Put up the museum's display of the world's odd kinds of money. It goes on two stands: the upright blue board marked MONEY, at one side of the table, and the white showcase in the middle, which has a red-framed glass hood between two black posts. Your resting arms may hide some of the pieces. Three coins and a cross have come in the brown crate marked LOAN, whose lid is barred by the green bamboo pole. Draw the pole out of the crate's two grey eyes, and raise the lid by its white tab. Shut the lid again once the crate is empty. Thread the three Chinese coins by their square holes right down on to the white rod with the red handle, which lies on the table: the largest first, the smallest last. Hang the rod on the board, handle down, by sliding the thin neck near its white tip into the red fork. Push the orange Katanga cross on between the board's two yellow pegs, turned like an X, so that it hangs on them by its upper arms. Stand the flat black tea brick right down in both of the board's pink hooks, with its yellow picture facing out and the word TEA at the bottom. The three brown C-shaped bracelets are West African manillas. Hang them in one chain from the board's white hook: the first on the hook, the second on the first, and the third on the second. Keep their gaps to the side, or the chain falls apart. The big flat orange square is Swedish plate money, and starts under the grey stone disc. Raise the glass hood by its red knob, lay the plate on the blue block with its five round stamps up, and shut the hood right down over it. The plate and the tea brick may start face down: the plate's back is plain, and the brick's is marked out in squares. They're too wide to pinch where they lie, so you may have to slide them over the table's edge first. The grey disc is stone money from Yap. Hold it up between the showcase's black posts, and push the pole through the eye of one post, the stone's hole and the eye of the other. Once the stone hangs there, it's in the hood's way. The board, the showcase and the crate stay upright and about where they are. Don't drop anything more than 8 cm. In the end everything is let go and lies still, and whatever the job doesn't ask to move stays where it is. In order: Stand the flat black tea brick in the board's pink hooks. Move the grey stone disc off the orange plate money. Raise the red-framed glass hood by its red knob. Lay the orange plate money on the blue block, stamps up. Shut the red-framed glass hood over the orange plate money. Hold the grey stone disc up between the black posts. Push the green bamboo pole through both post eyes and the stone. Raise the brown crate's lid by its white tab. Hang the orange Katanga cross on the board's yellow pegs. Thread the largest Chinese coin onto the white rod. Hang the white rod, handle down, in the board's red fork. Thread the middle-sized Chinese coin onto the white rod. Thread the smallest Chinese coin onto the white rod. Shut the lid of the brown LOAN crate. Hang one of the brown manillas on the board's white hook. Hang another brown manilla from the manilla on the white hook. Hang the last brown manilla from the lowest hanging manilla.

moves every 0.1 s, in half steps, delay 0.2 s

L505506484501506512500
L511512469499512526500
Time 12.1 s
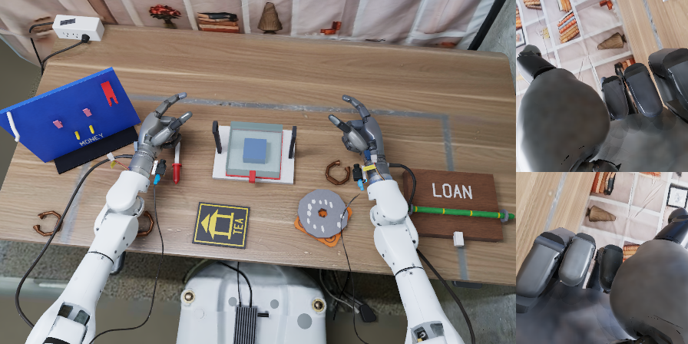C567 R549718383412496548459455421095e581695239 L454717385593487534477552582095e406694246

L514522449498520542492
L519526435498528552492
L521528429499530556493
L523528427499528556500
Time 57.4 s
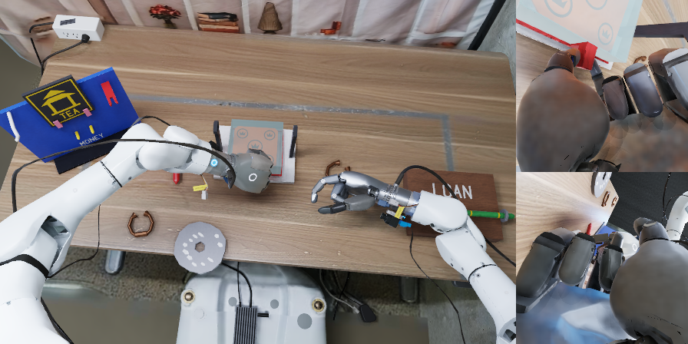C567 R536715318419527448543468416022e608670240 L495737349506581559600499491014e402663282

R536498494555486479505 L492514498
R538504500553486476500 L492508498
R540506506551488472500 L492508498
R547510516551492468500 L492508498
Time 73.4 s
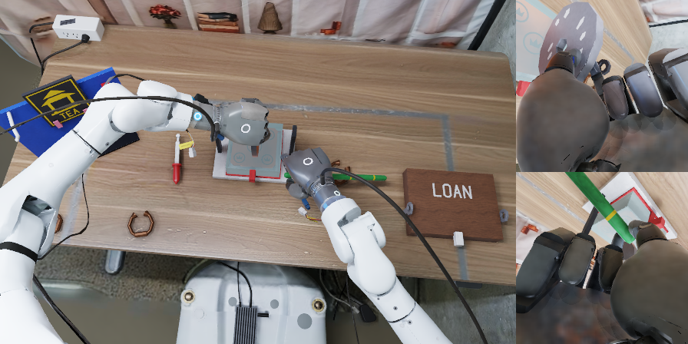C567 R518713340485594529503530405011e591692220 L496705367516572567598484494011e400652287

R542434506524492547492
R546434502520492549492
R554434502518494553492
R556434497515496555492
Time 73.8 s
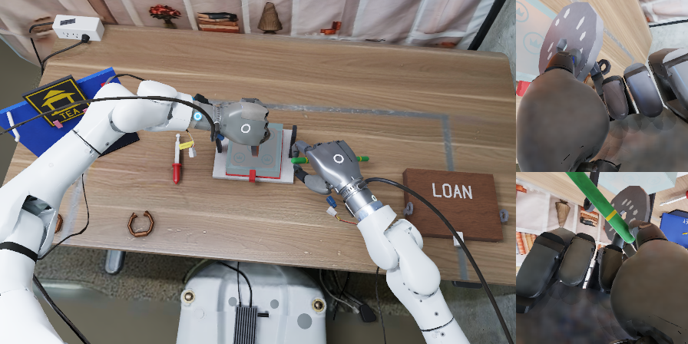C567 R522697342451576543497548412011e595689211 L496705367516572567598484494011e400652287

R560440495509496556492e500498494
R562444491505496556492e498500500
R564460491499498556492
R566466493495500556492
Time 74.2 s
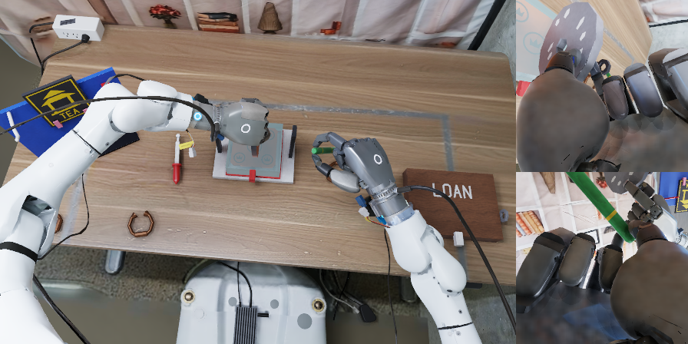C567 R534682339421541545478549415011e594689208 L496705367516572567598484494011e400652287

R566482493489500557492
R564494491485500557492
R562512495481502555492
R562520497478502553492
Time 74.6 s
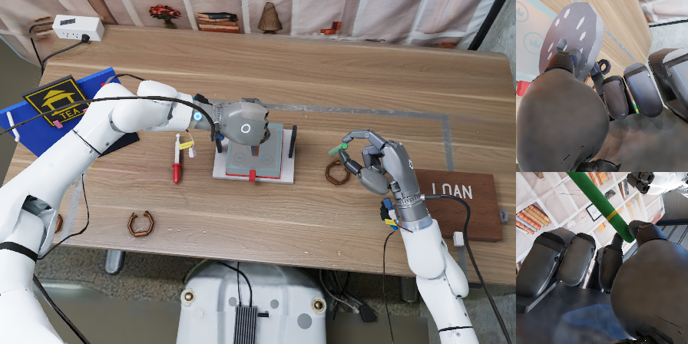C567 R546676338411512543463532413011e592691207 L496705367516572567598484494011e400652287

R562528501474502553492
R562532503472502553492
R560538509470504551492
R559540511470504549492
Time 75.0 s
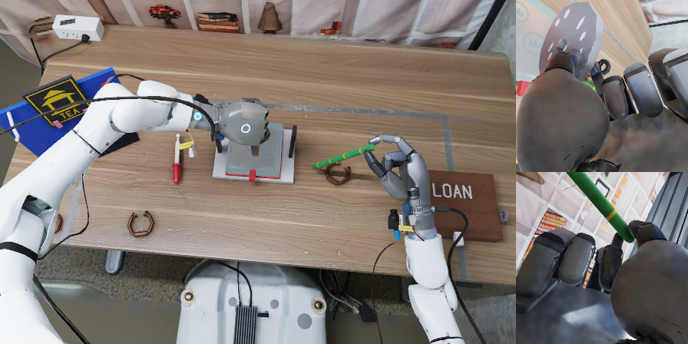C567 R560680339412484545454501411011e590692204 L496705367516572567598484494011e400652287

R557540515470504549492
R557544519470506549492
R557544523470506549492
R559546527468508550492
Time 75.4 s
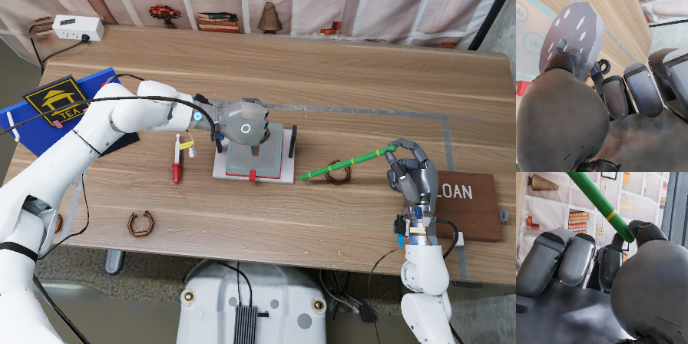C567 R573688343424464554457465416011e589691200 L496705367516572567598484494011e400652287

R558546531468510548492
R556548533470510547492
R552552538470510547492
R552552542468512546492
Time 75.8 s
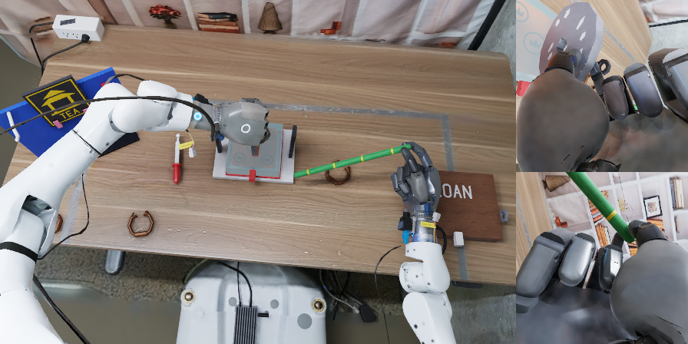C567 R585699349443454568471434431011e588692199 L496705367516572567598484494011e400652287

R548552548468514546492
R545554554470516545492
R530544551478514537492
R518532545483512527492
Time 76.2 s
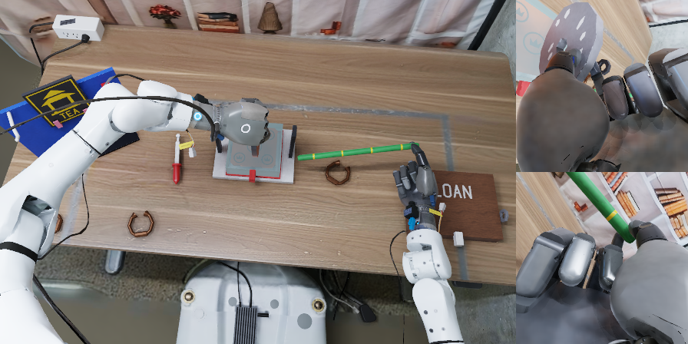C567 R594712358466457584491413452011e587693204 L496705367516572567598484494011e400652287

R507514526493506514492
R498502510
R498504500
R498504500
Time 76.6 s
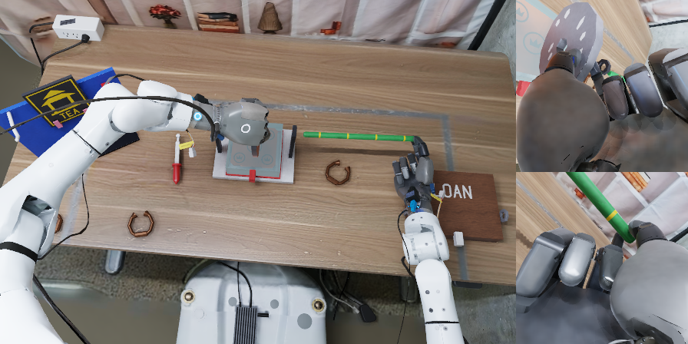C567 R597716364476459588499409458011e585696210 L496705367516572567598483494011e400652287

R498504500
hold
hold
hold
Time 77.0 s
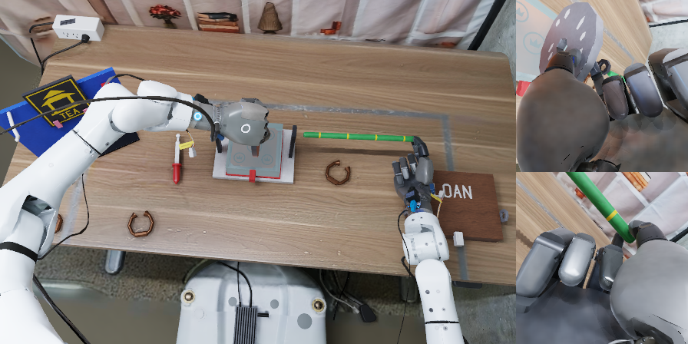C567 R597716364476459588500409458011e585696210 L496705367516572567598483494011e400652287

hold
R494500500498502500492 L498498500500502506492
R488500499496504498492 L498496500501504512492
R482496499496504498492 L498494502502502508492
R482494501498504500492 L500494504
R490496500
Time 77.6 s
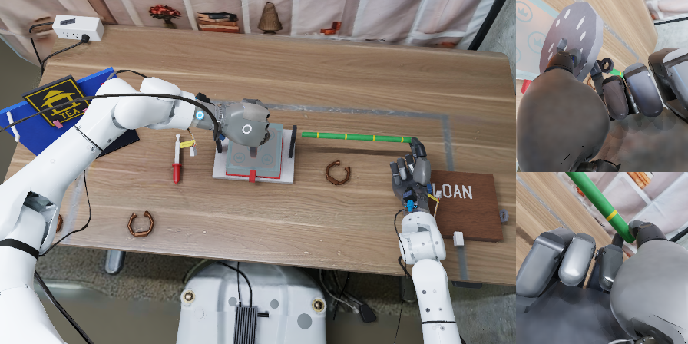C567 R595717363478462590498408461011e584696210 L496705367514573567599488493011e401651288

R496496500
R494496500
R488496501
R482498501
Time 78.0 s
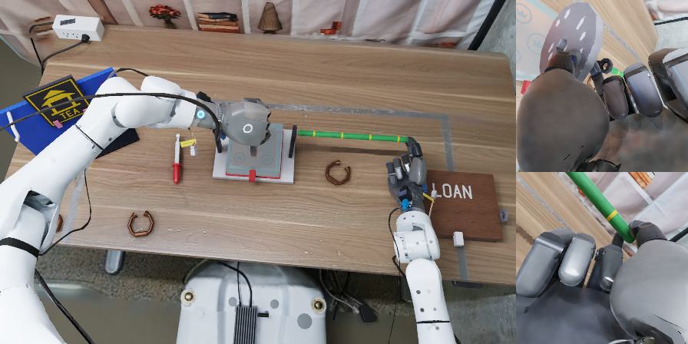C567 R594717363479462590498408461011e583697210 L496705367514573567599488493011e401651289

R482498503
R480496503
R478496503
R466496504
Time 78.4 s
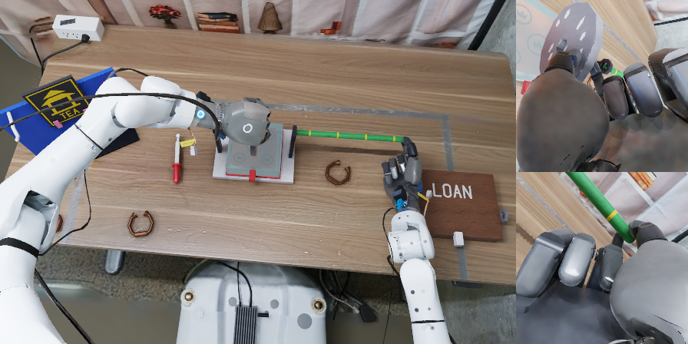C567 R590717364479462590498408461011e581698211 L496705367514573567599488493011e401651288

R454496504
R446498504
R446498504
R446496504
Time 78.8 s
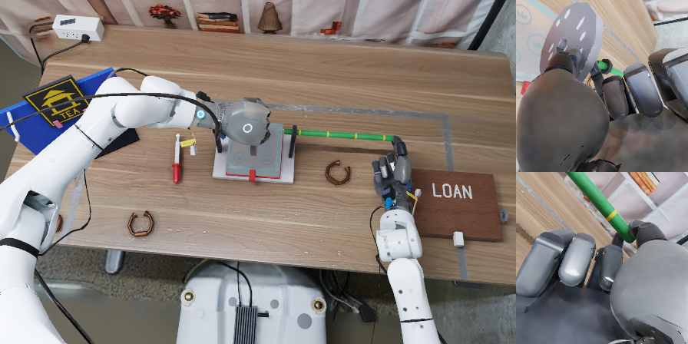C567 R582717364479462590498408461011e578699211 L496705367514573567599488493011e401651288

R446496504
R466496502
R488496501
hold
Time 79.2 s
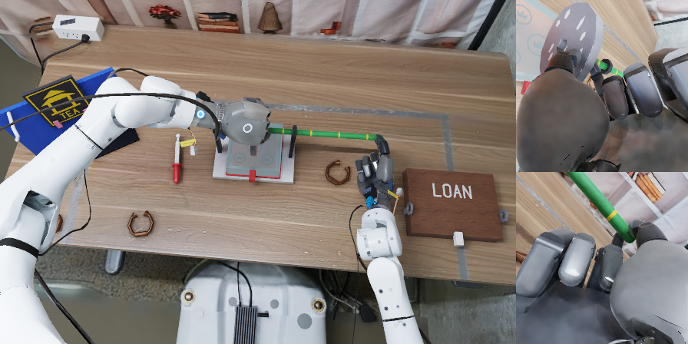C567 R573717365478462590499408461011e574701212 L496705367513573567599488493011e401651288

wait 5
R490500500
R478502501498500500492
R466502502
R464500504
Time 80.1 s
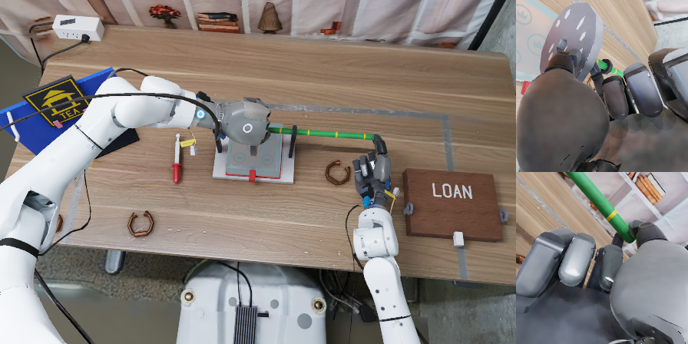C567 R571717365479463590498408461011e572701213 L496705367513573567599488493011e401651288

R462502504
R462502502
R446504502
R432504505
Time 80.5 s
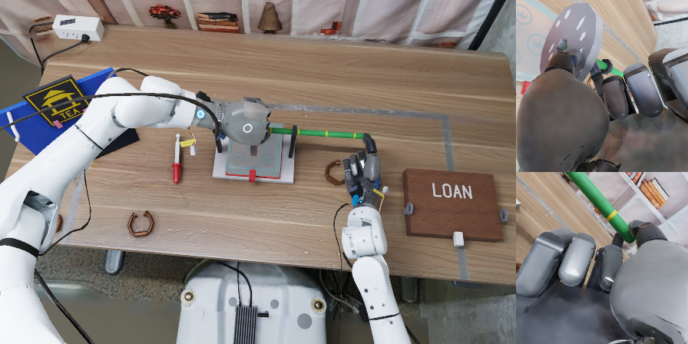C567 R565716366479463590498408461011e569702214 L496705367513573567599488493011e401651288

R420504506
R422504506
R428504505
R434504505
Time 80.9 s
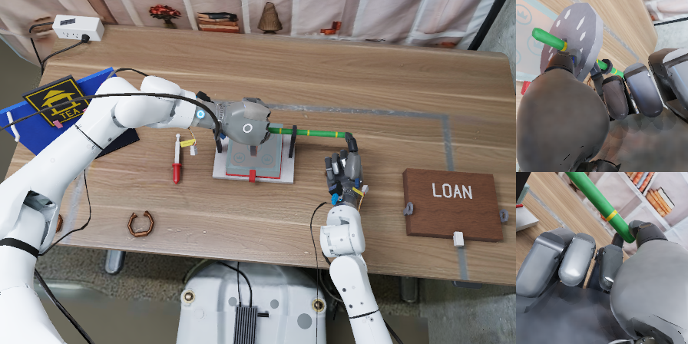C567 R552716366479463590498408461011e562704216 L496705367513573567599488493011e401651288

R448502502
R458502502
R458502504
R450502504
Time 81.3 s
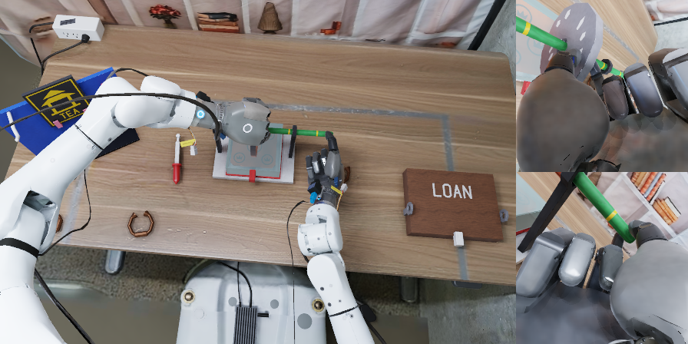C567 R542716367479463590498408461011e556705218 L496705367513573567599488493011e401651288

R442502505
R436502503
R458502502
R480502501
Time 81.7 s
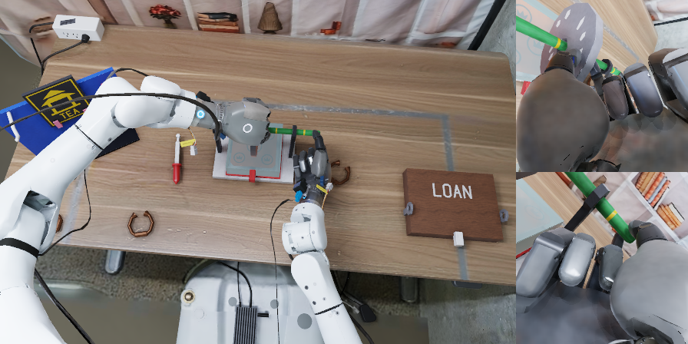C567 R532716368479463590498408461011e551705220 L496705367513573567599488493011e401651288

R496502500
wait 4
L500502500
L500504500
R500500500500500500527 L500502500500500500526
R500500500500500500527 L500502500500500500526
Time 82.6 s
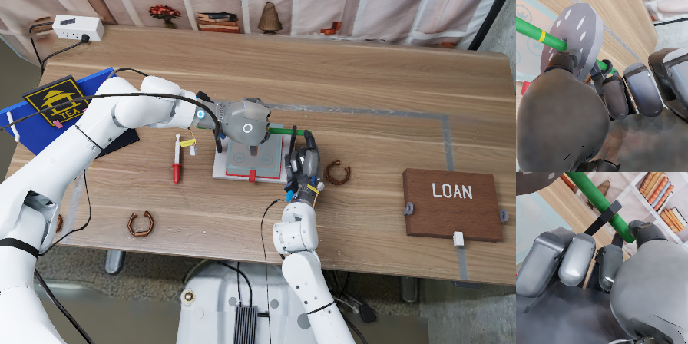C567 R530716368479463590498408461011e549705221 L496705367513573567599488493011e401651288

R500500500500500500517 L500502498500500500517
hold
R503502484 L497490488
R509504468 L495478478
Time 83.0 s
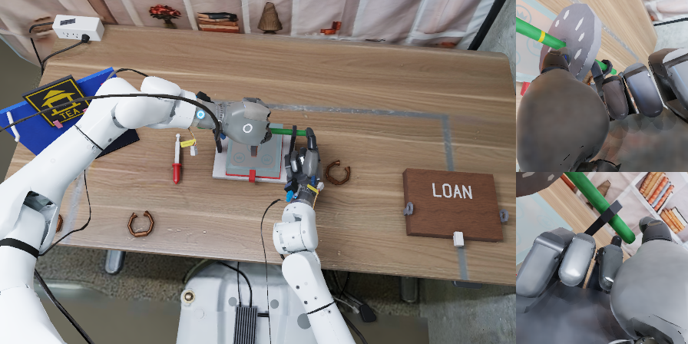C567 R530716368479463590498408461032e550705219 L496705367513573567599488493031e400651288

R515510441 L492460462
R519512425 L490450454
R536506422513504481500 L484456459485494489500
R553496426528510465500 L480468467471488477500
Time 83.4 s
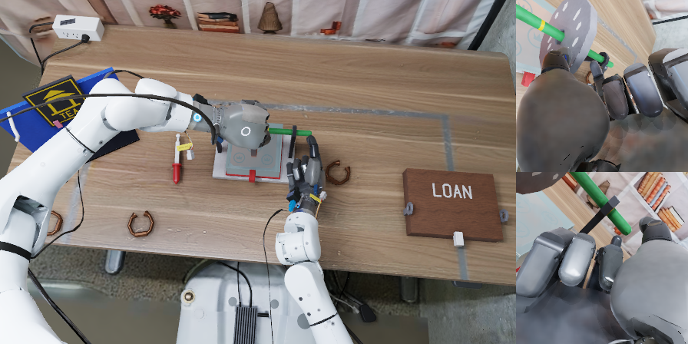C567 R532717359478462590498408461032e552704212 L495698360513573567599488493031e397650286

R555500427530512455500 L469486479461482474500
R551502432528512451500 L469494485457480470500
R551498436526512449500 L469496487457478470500
R553498437524514447500 L469498485457478470500
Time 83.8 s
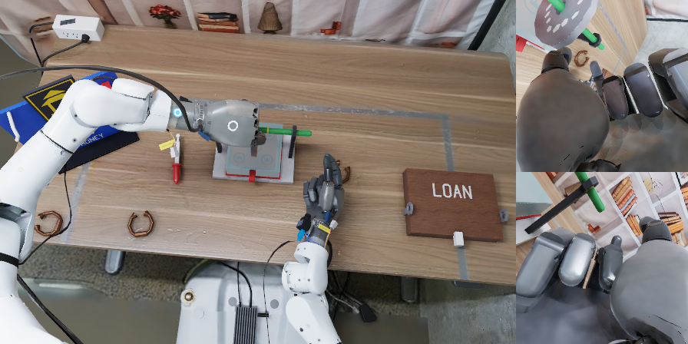C567 R542712345471449581469425442032e554703203 L492692354524584548594468508031e392650282

R553496439521516445500 L469500485457480470500
R551498444517516445500 L469502483455480470500
R550500452511518443500 L469502483455480470500
R550502460507520442500 L469504481455480472500
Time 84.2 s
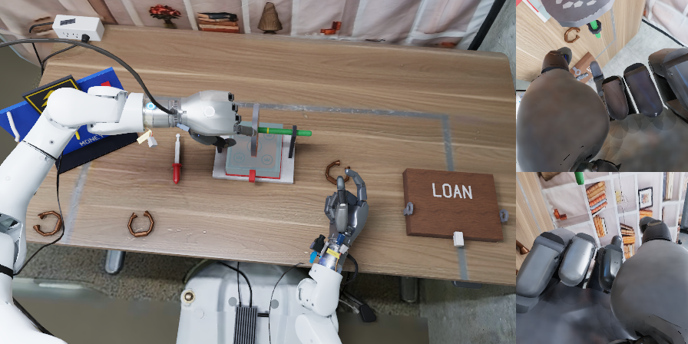C567 R551709332458449575439455435032e556703201 L488688350540588525582454534031e389654277

R551506470499520442500 L471506479455480472500
R553510478495520442500 L471508479455480470500
R553514488489522442500 L473510477455480470500
R552516498485524443500 L473512477453480472500
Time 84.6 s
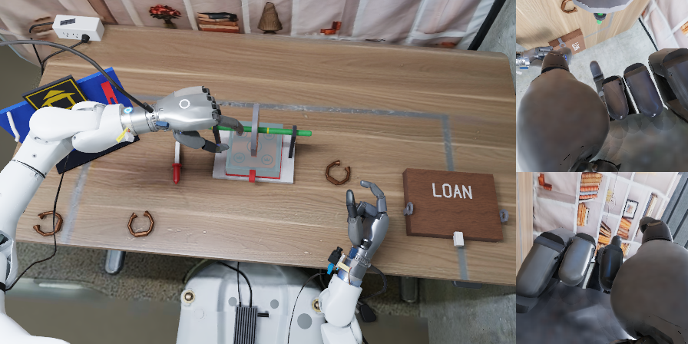C567 R557709326449467579419488443032e558702200 L483685347559581504564451559031e385656270

R552514504480524447500 L477508473455482472500
R552514510476524449500 L477508471455482470500
R554514510474524451500 L479508469455482470500
R555516512470524453500e484488459 L479510469455484472500
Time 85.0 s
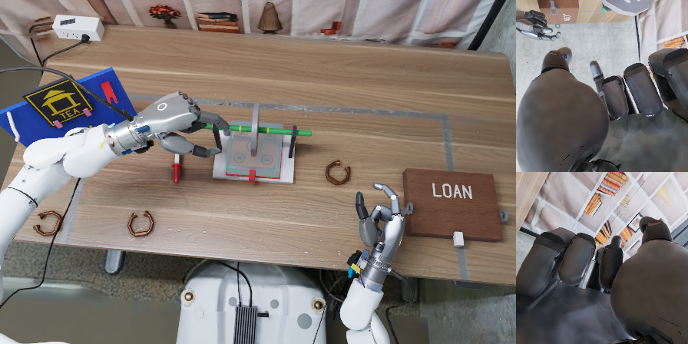C567 R565713328455500589412515455032e559700193 L478682344577564491542461582031e380658262

R559516511464524456500e478486457 L485508473463488476500
R567514511462526460500 L489510476469490481500
R572512505458526464500 L495508484484494491500
R574512501455524470500 L500508490
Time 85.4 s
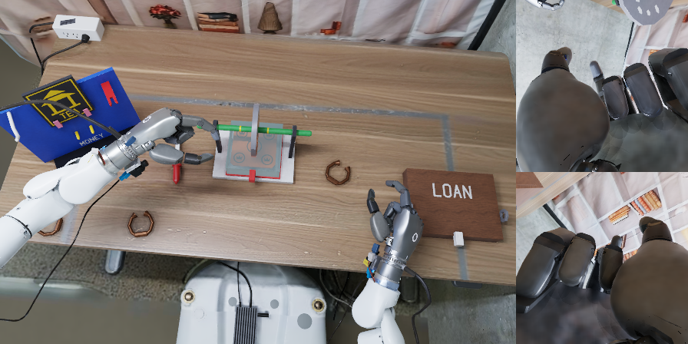C567 R576719331476535590413533463032e557698186 L474682340588545485527478594031e376658254

R582510490451526478500 L502504496
R587510482449528484500
R591508468452532494500
R588508460454534502500
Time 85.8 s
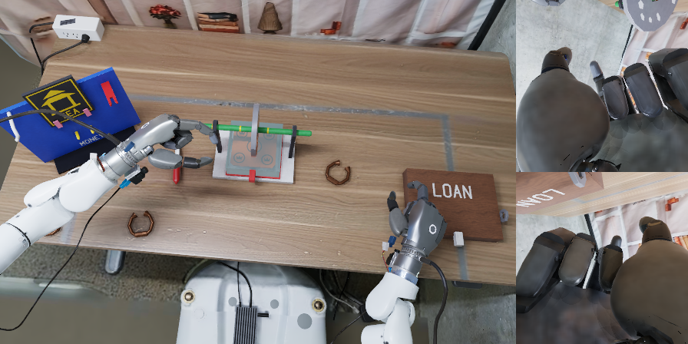C567 R592724330500570572413535466032e554697184 L474683339588544484527480594031e375657252

R586510448461538512500
R587510442465540516500
R587516432469544523500e535518554
R587516428473546527500e541516562
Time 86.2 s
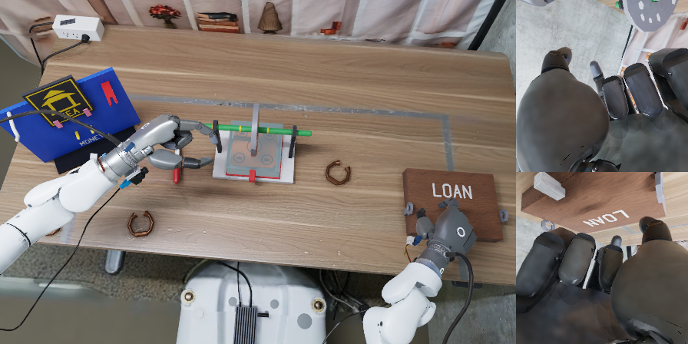C567 R610730318510590543404520481032e555699189 L474683339588544484527480594031e375657252

R571512441483536523500
R560508451489530519500
R537506470494516510500
R518496495e488504511 Le502508494
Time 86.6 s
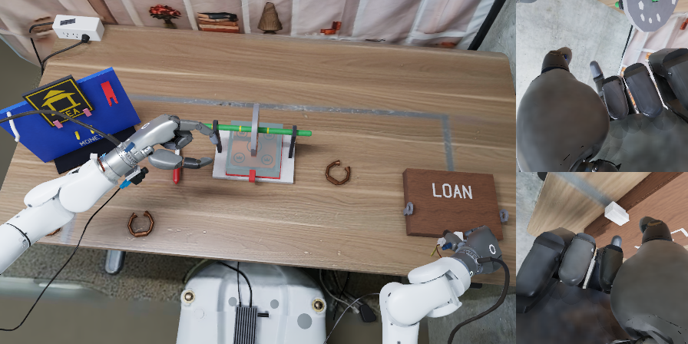C567 R624735304502597526400500507032e559702198 L474683339588544484527480594031e375658252

R504498500e482504505 Le502508494
R504498498
R506498498
R504498500
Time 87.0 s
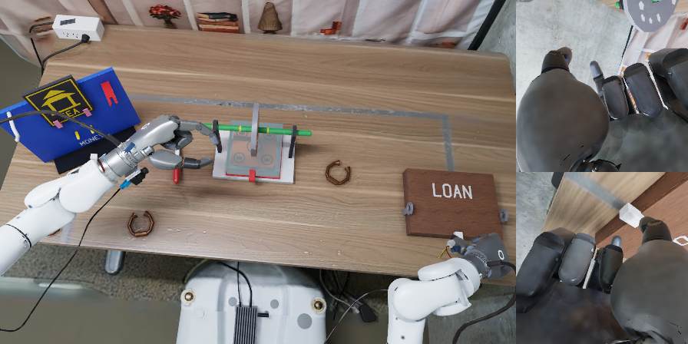C567 R625735303502597526400500508032e559702200 L474683339588544484527480594031e375658252

hold
hold
hold
hold
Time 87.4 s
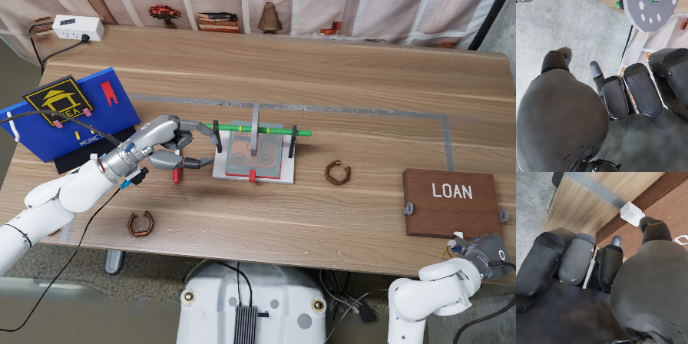C567 R626734303502596526400500508032e559702200 L474683339588544484527480594031e375658252

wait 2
R500516504
R500534510
R498540510
R498536508e469506513
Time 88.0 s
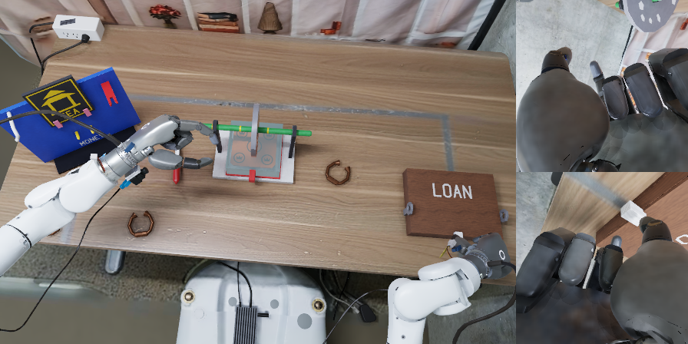C567 R626737304502596527400500508032e558703201 L474683339588544484527480594031e375659252

R500530508e469504513
R500528506
R500514504498500500477
R498506500498500500477
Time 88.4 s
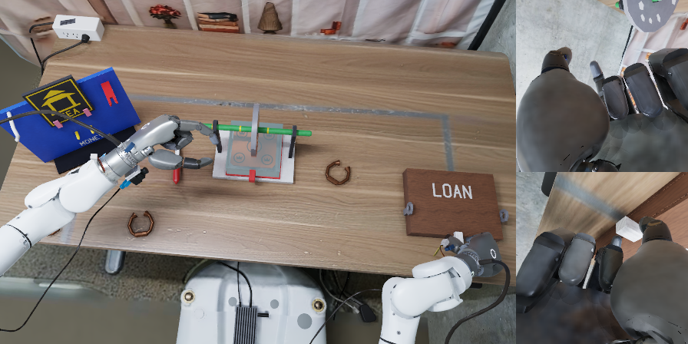C567 R626743306502596526400500508032e554703202 L474683339588544484527480594031e375659252

R498502500500500500493
hold
hold
hold
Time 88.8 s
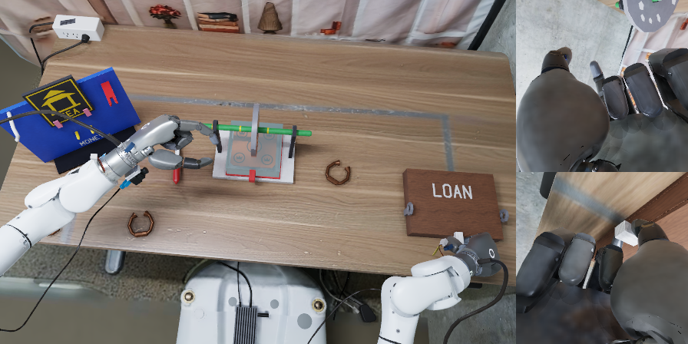C567 R626744306502597526400500508016e553703203 L474683339588544484527480594031e375659252

R500480502504500500500
R500458504508500500500
R501426512514500499500
R501408518518500499500
R503402530520500499500
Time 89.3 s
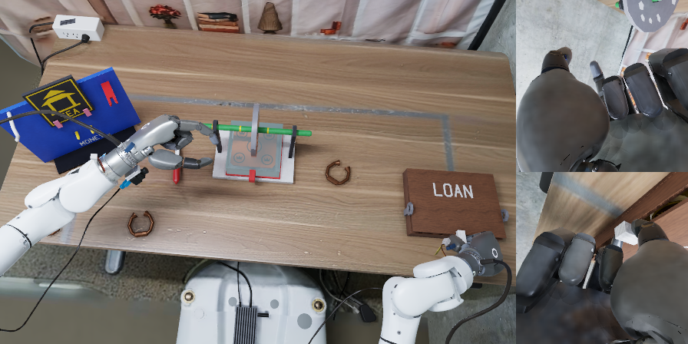C567 R626737307502595530400500508016e554703203 L474683339588544484527480594031e375659252

R504404540520500497500e495506530
R506408552522500497500e494506546
R507412560522500499500
R507420568522500499500
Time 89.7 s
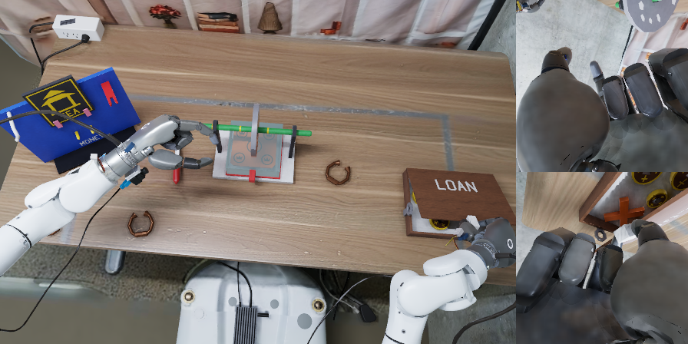C567 R626719314503591542400500508016e554704208 L474683339588544484527480594031e375659252

R507424576522500497500
R508434582520500497500
R508442586520500497500
R508452592520500499500
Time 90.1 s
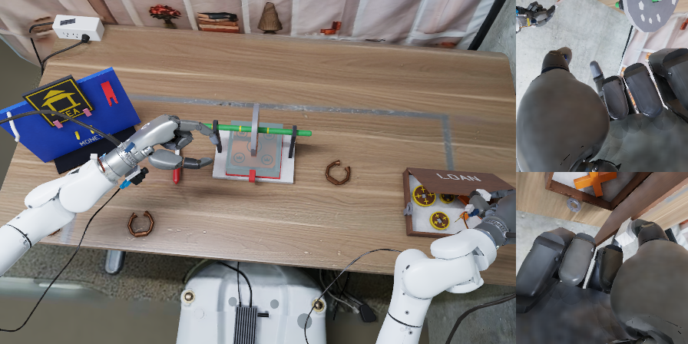C567 R627706328504584554400500508016e555704219 L474683339588544484527480594031e375659252

R510460594520502499500
R510472596520502499500
R508482598518500499500
R510494594518500499500
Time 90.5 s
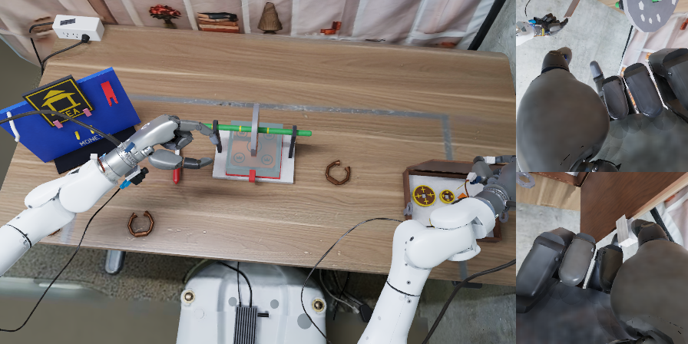C567 R629698349505575566400500508016e553703234 L474683339588544484527480594031e375659252

R510502590518500499500
R507508568514502499500
R506510548510502500500
R505506530
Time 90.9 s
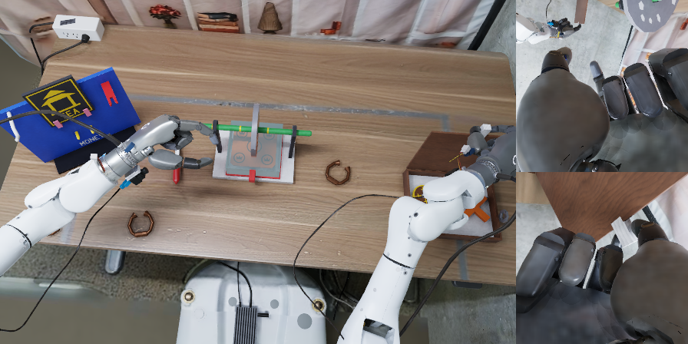C567 R630699364506567574400500508016e550701243 L474683339588544484527480594031e375659252

R503504520504500502500e510498508
R503504516e512498505
R503502514502500500500
R502500508
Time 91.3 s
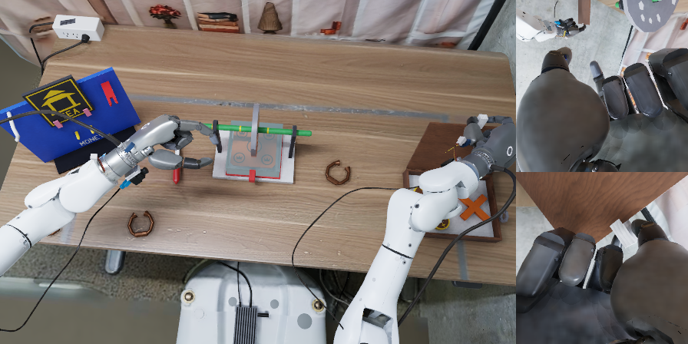C567 R631700369506565576400499508016e550700246 L474683339588544484527480594031e375659252

R502500504
hold
hold
hold
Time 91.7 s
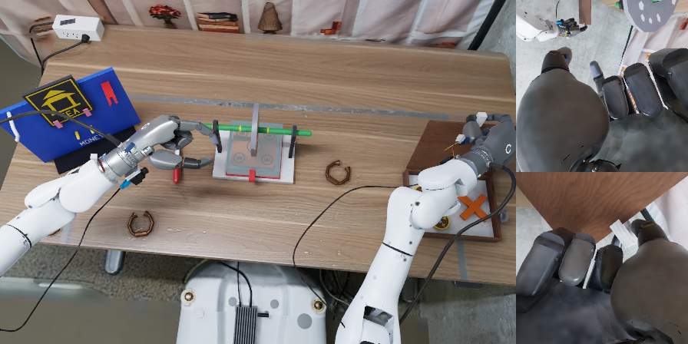C567 R631700370506565576400500508016e551699247 L474683339588544484527480594031e375659252

hold
R502498500502500500522
R502498500500500500522
R500500498500500500510
hold
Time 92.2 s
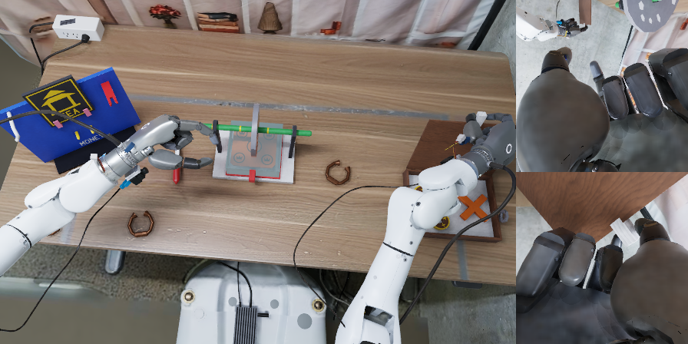C567 R631700370506564576400499508031e551699247 L474683339588544484527480594031e375659252

R497490488
R497482476
R496476456496496498500
R493474442492490494500
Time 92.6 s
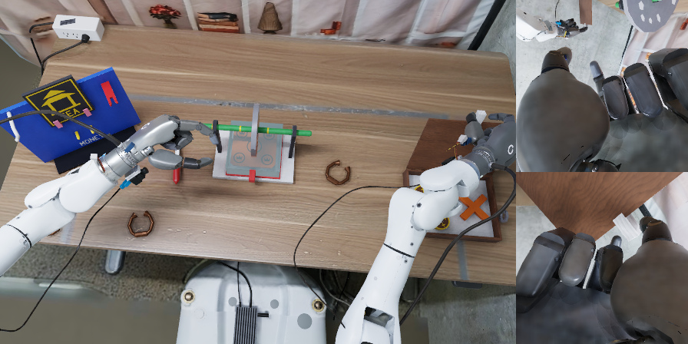C567 R631698366505564576400499507032e553700243 L474683339588544484527480594031e375659252

R497506432477478489508e570518417
R497538430463466484508e597510397
R501554424457460482510
R501554424459460482507
